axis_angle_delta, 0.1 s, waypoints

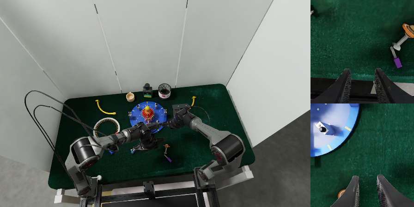R 272 -173 133, 23 8 -97, 6 -100 -7, 22. L 147 -28 119, -9 -9 -99, 20 -98 7, 29. Camera -141 -42 1051, 53 -3 -85, -8 -100 -1

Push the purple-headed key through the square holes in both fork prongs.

right position: -0.8 0.1 0.4; rotation: 0.54 -0.55 0.64 1.6; gripper: 2.2
left position: -0.1 -0.3 0.1; rotation: 0.57 -0.11 0.81 2.2; gripper: 3.0
